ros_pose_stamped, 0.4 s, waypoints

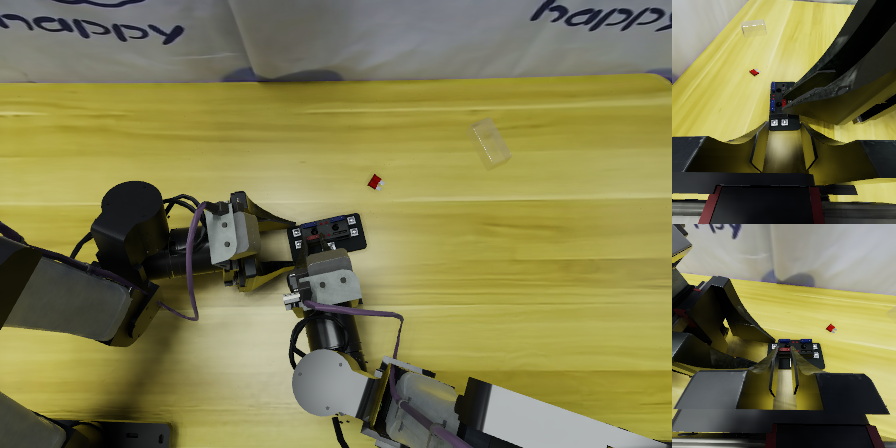R 257 49 40, 96 25 -11, 25 -97 -1, 18. L 259 82 18, 21 -95 -24, -98 -22 0, 50. Camera 143 11 629, 23 2 -97, 3 -100 -1
right_pose: {position: {x: 0.2568, y: 0.0490, z: 0.0403}, orientation: {x: -0.738, y: -0.090, z: -0.663, w: 0.088}}
right_gripper: {position: 0.0178}
left_pose: {position: {x: 0.2590, y: 0.0817, z: 0.0176}, orientation: {x: 0.615, y: -0.493, z: 0.480, w: 0.385}}
left_gripper: {position: 0.0500}

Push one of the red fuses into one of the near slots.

right_pose: {position: {x: 0.2553, y: 0.0463, z: 0.0393}, orientation: {x: -0.739, y: -0.095, z: -0.662, w: 0.081}}
right_gripper: {position: 0.0328}
left_pose: {position: {x: 0.2592, y: 0.0818, z: 0.0177}, orientation: {x: 0.615, y: -0.493, z: 0.480, w: 0.386}}
left_gripper: {position: 0.0348}
